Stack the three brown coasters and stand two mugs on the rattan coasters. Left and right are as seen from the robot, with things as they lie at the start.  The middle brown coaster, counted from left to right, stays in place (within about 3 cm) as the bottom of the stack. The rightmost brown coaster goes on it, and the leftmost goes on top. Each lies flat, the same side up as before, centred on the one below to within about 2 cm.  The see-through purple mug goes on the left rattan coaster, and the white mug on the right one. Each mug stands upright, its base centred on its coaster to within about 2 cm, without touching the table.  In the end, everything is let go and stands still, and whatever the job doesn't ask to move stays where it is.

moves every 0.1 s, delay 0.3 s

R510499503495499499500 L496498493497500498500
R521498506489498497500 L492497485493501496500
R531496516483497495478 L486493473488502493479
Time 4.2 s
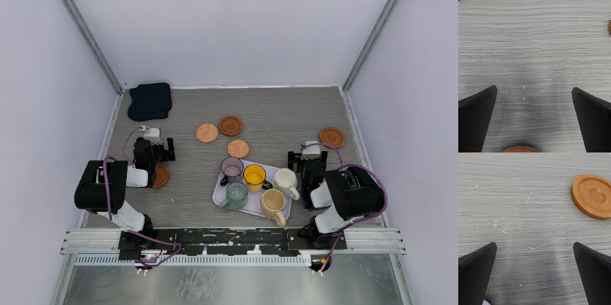C560 R573727378512524596599485491089 L424728390507540591600497494090

R533492526480495494478 L481488465485503490479
R519502520480492495484 L488493470486504491485
R514514517475491495480 L492498467483506490480
R513519518473491495481 L494500464481508489480
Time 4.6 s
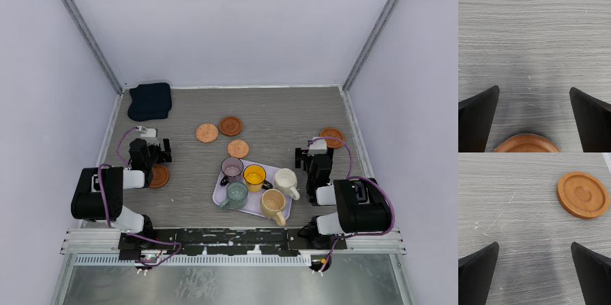C560 R581725381516530594598483489076 L420727386507546589600494495078

R511514518478492496486 L494497470484507491486
R515508522480494495480 L493493470486507491479
R513509518481494495481 L498496471487508491480
R513508521481494495486 L497498470486508490486
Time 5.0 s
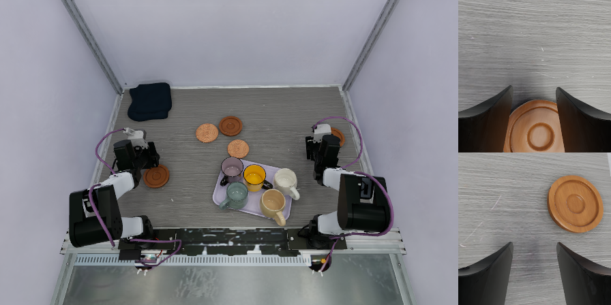C560 R588726388513548587597478498049 L414725377511558581599484498051

R510505515487496496500 L498496478491506493500
R509505511488496497500 L501496483493507493500
R507505509490497497500 L502496485495507494500
R509503513491497497500 L499495487496506494500
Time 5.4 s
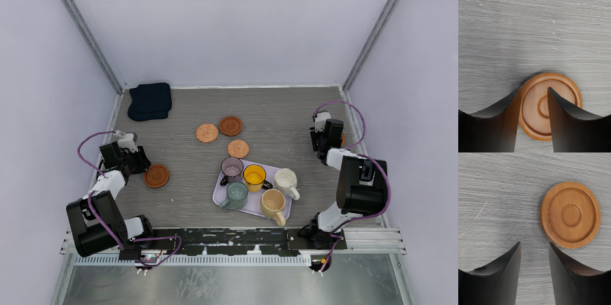C560 R592728396511562578596474507030 L410725369516568572597477500032

R509500513493498497500 L498495490497506495500
R508499511494498498500 L500496492497506495500
R508498511494499498500 L501497493497506495500
R508498511495499498500 L501497493497505495500
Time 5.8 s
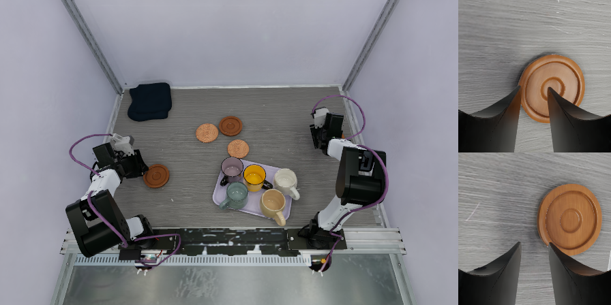C560 R594730398511569571596473512030 L408726363521572566596473499032

R508499511495499498500 L500496494498504495500
R508499508496499498500 L501495496499504496500
R507498506497499498500 L502495499500504496500
R506496504 L503494501501504497500
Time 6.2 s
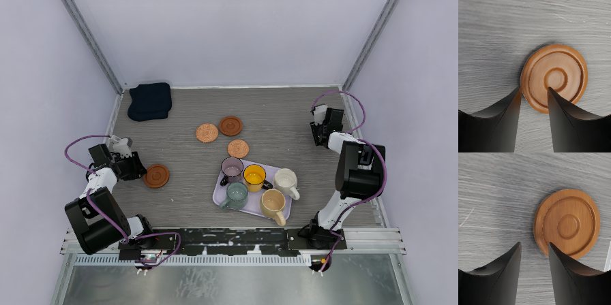C560 R595731401510573567595473515030 L407727361524574562595470499032

R505495504 L503494502501503497500
R505494506 L502493503502503497500
R505493506 L502493504502503497500
R505493507 L502492504502502497500
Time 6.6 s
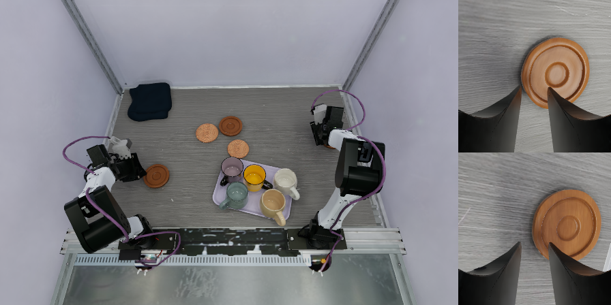C560 R595732401510576564595473517030 L407727359525576560595469499032

R505493507 L502493504502502497500
R505493507 L502493504502502498500
R505493507 L502493504502502498500
R505493507 L502493504502502498500
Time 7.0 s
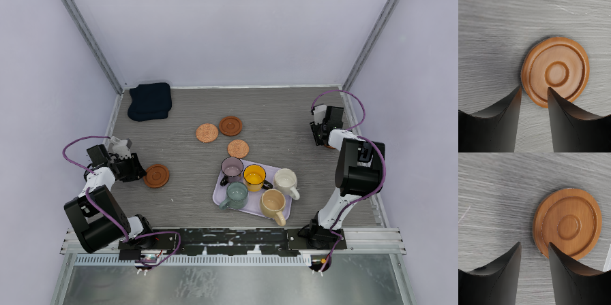C560 R595732401510576564595473517030 L407727359526576560595469499032

R504494506 L502493504502502498500
R503497503 L502493504502502497500
L502493504502502498500
L502495502502502498500
L502498500
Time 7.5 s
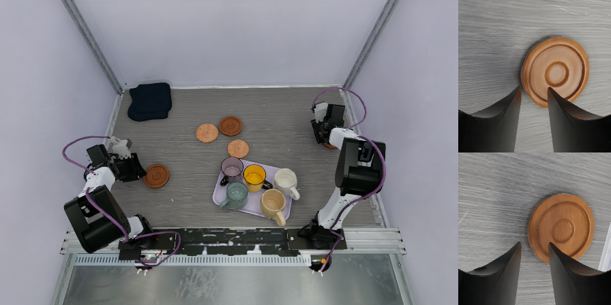C560 R596730402510575565595472517030 L407727359526576560595469498032

L502498500
L501498500
hold
hold
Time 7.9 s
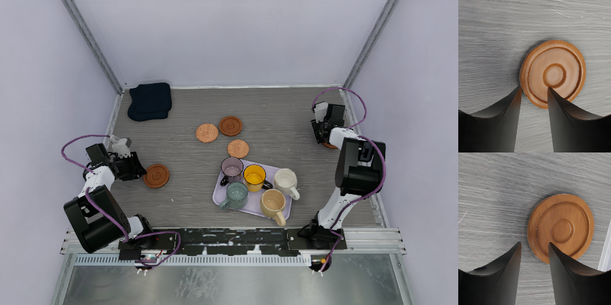C560 R596730402511575565595472517030 L407726360527575561595468497032

hold
hold
hold
hold
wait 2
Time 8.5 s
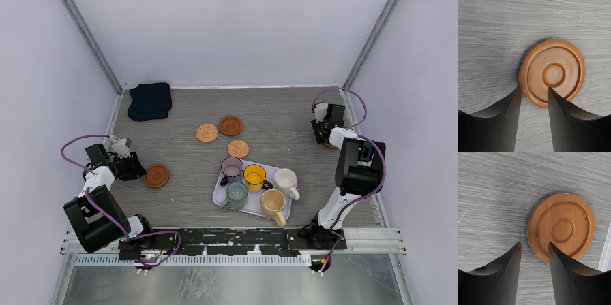C560 R596730402511575565595472517030 L407726360528574561595467497032

hold
hold
R502509500 L500514500
R504518500 L500527499
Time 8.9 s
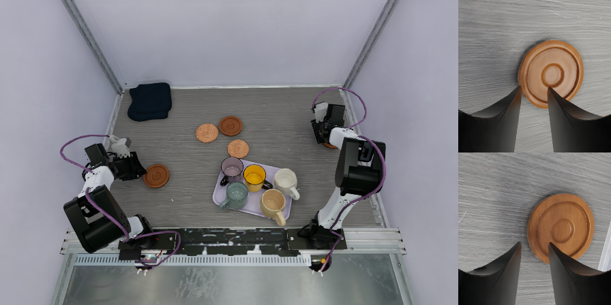C560 R596730402511575565595472517030 L407725360528574561594467496032

R504522500 L500531499
R503522500 L501530498
R500520499 L499522501
R498519498 L497518504504500502500
R498520497 L498518502503500502500
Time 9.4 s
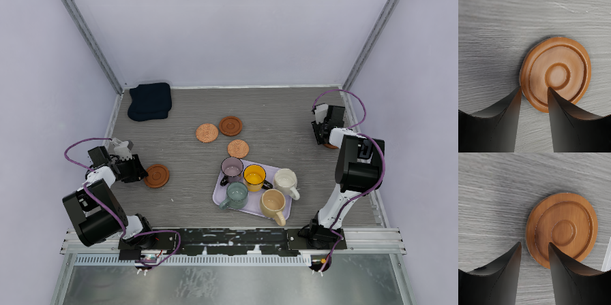C560 R598734403511576564595472517030 L408732359530575559594465497032

R498520496 L499519501
R500500500 L500500500500500500500
R500500500500500500500 L500500500
R500501498 L502500494
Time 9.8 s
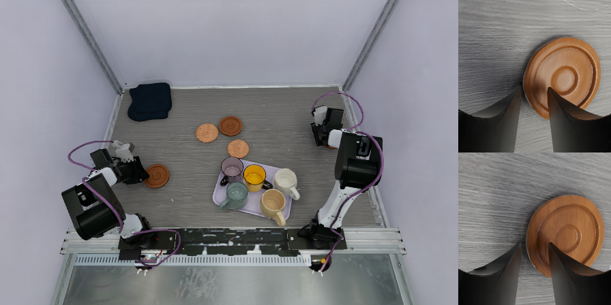C560 R598738404511575565595472516030 L407735360530574560594465497031

L501500495
L501500496
L501500496
L500500496
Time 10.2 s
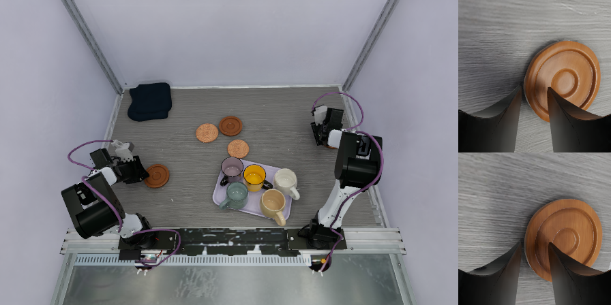C560 R599738405512574566594471516030 L407735361530573561594465496031

L500500496
R497503495499500501500 L500502497
R494506491498500501500 L500504497499499503500
R494509491 L500506497499499503500
R495512491 L500508497499499503500
R495513491 L500509497499499503500
R495515491 L500510497499499503500
R495515491497500501470 L500510496499499502469
R495515490497500501470 L500510495498499502469
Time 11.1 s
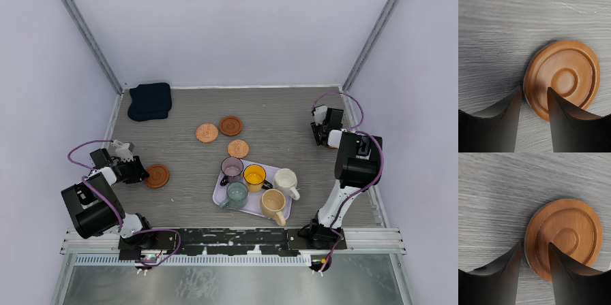C560 R599738405512574566594471516030 L407735361530573561593465496031

R495515490497500501480 L500509495498499502481
R492514486495500502489 L500508493497499503486
R493514487496500502489 L500508493497499503486
R493513487496500502489 L500508493497499503486
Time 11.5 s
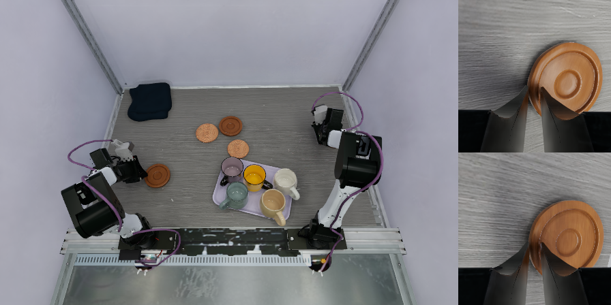C560 R599737406512573568594470515012 L407735361531572562593465495015

R494504487496500502490 L500501493497499503490
R493495487496500502490 L500494493497499503490
R493481487496500502490 L499480493497498502490
R493468487496500502490 L499466495498499502490
R494461491497500502490 L498461499
R496455498 L499463500
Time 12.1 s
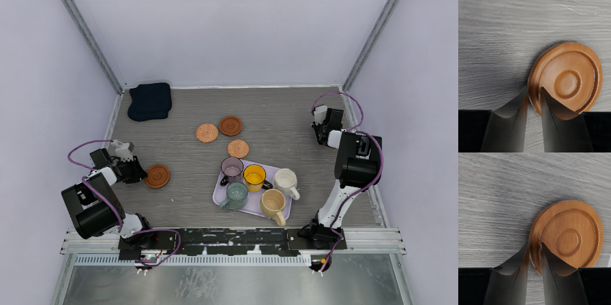C560 R599737406512573568594470515012 L407735361530573561594465496015

R496463502503500501490 L502480496
R496475500 L503492493496499500490
R495485499 L502497495
R496487500 L500497498
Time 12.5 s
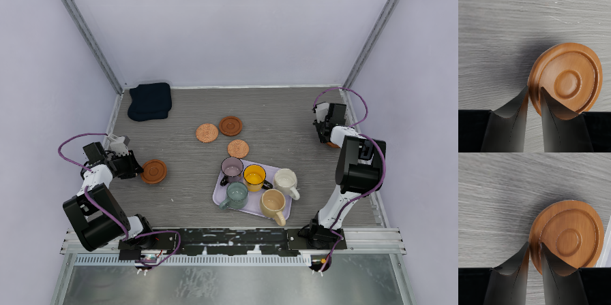C560 R598730402511577563594472517012 L406724361529573562594467496015

R496486503504500500490 L499495500
R496485504505500500490 L498495501
R496485505505500500490 L498495502
R497485504505500500490 L498494502
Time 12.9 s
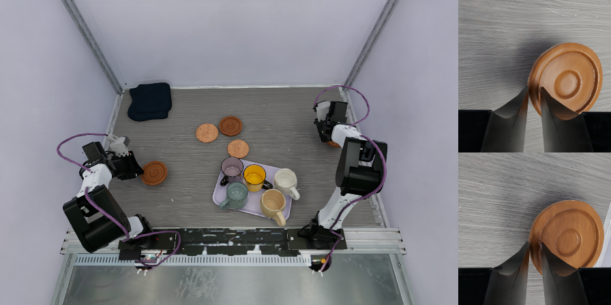C560 R598729401511578561594472518012 L407724359530575559594465497015

R497484504505500500490 L498494502
R497485504505500500490 L498494502
R497485504505500500490 L498494503
R497485504505500500490 L498494503
R497485504505500500490 L498495503
R497484505505500500490 L499495503
R498485504505501500490 L499495503
R498488504504501501490 L499495503
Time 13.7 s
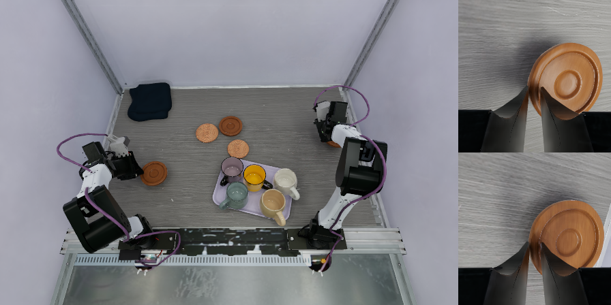C560 R598729401511578561594473518012 L407723359529575559594466498015

R498493503 L499495503
R498495503 L499495503
R498495503 L499496502
R498495503 L500497502
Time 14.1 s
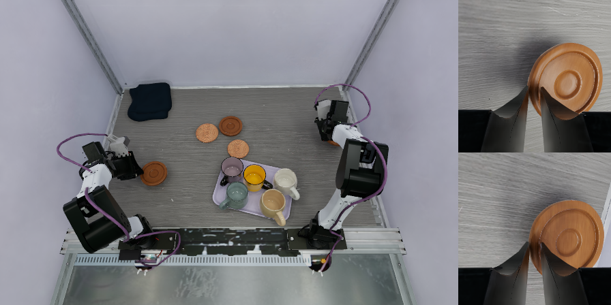C560 R598727402511577563594472517012 L407723359529575559594466498015

R498495503
R498495502
R498495503
R498495503
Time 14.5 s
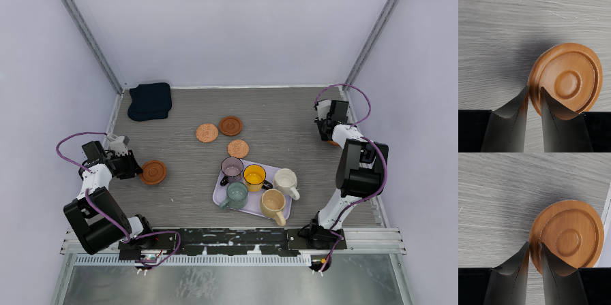C560 R598727402511577563594472517012 L407722360528575560594467497015

R498495502
R485495504502497500490
R472496505502494500490
R458496506502491500490
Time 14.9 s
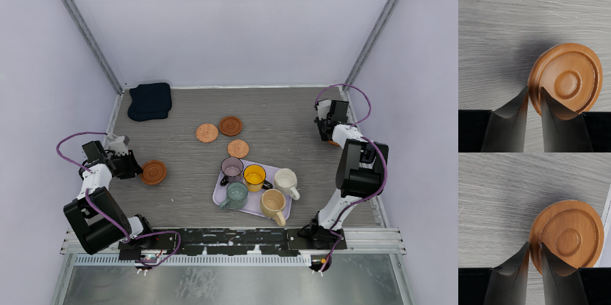C560 R598726402511577563595472516012 L407722360528575560595467497015

R451497505502490500490
R451499504502491500490
R467500502502494500490
R469502501501495499490
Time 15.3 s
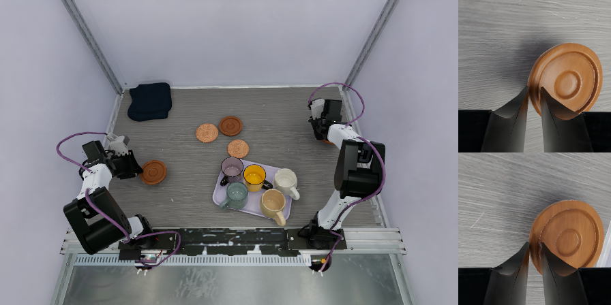C560 R590726403507576564594473522012 L407722360528575560594467498015

R468502501501495499490
R460502502501494498490
R466503502501494499490
R466503503502495499490
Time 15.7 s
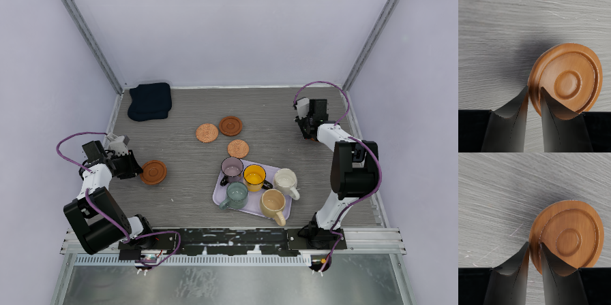C560 R577725405499576565591474531012 L407722360528575560594467498015

R468503505502495499490
R462503507502494498490
R467504507502495498490
R465505509501495499490
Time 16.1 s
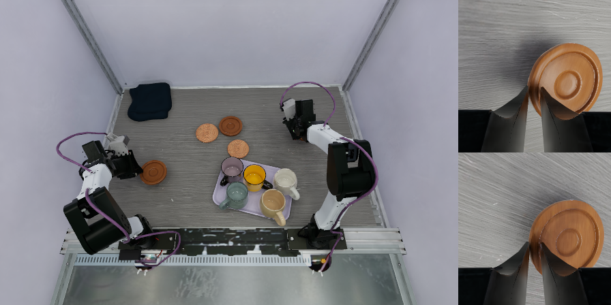C560 R565725404493575566588474539012 L407722360528575560594467498015

R466507510501495499490
R461507510501494498490
R467508508501495498490
R465507507501495498490
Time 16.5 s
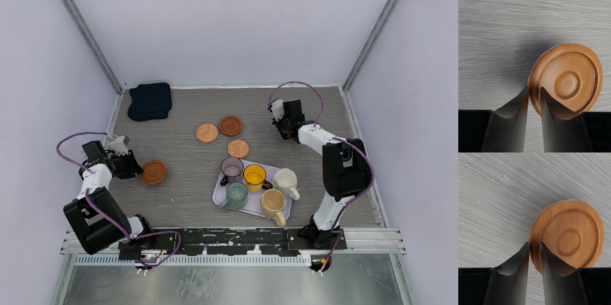C560 R553724405488574566585473546012 L407722360528575560594467498015

R465507508501495498490
R460507510501494498490
R466508508500495498490
R466509506500495498490
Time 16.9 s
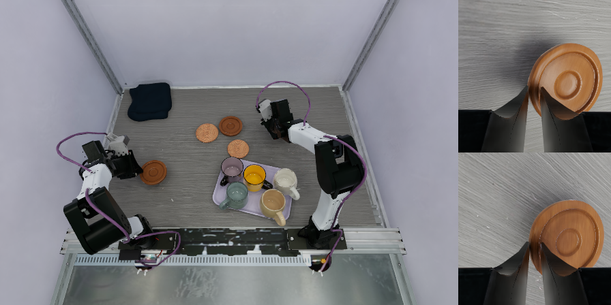C560 R542724406482574565581473553012 L407722360528575560594467498015

R466510505500495498490
R461511506499494498490
R467512503499494497490
R466512503499494497490
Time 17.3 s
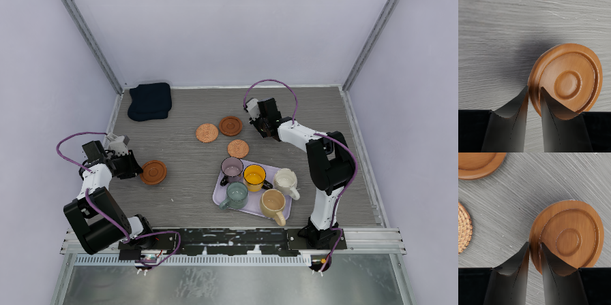C560 R531724408477572565577472558012 L407722360528575560594467498015

R466513502498494497490
R462512504499493497490
R467513503499494497490
R471514500498494497490
